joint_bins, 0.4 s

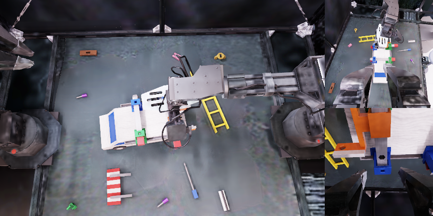R joints -2 20 -14 165 -82 84, 76 -3 164, 25 3 -97, -12 99 0, 48. L joints 6 -40 -4 1 85 -3, 29 244 482, 9 -75 -65, -99 -13 2, 15. Camera -188 29 822, 34 -2 -94, -3 -100 1

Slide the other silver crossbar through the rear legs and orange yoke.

128 128 128 128 128 128 180 125 122 131 131 127 125 56
